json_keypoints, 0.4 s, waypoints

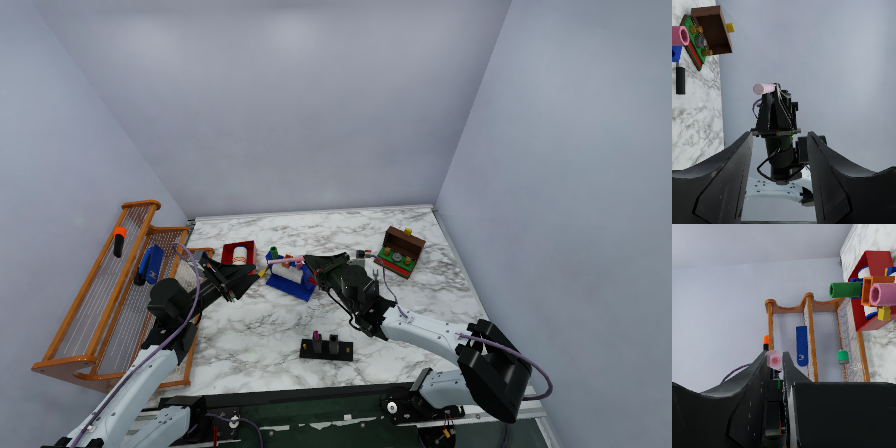R 325 -12 267, 88 47 -5, -4 -4 -100, 11. L 287 133 281, 69 -73 0, 0 0 100, 43. Camera -111 -68 879, 67 -4 -74, -8 -100 -2
{"right": {"points": [219.1, -68.4, 272.5, 325.4, -11.2, 282.4, 324.2, -12.4, 250.9]}, "left": {"points": [203.9, 220.3, 280.6, 286.4, 133.2, 312.3, 286.7, 133.3, 249.0]}}

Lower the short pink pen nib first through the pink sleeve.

{"right": {"points": [217.1, -64.1, 280.9, 322.9, -7.3, 290.4, 322.8, -7.2, 270.4]}, "left": {"points": [204.0, 220.4, 280.7, 286.4, 133.1, 312.8, 286.7, 133.4, 248.6]}}
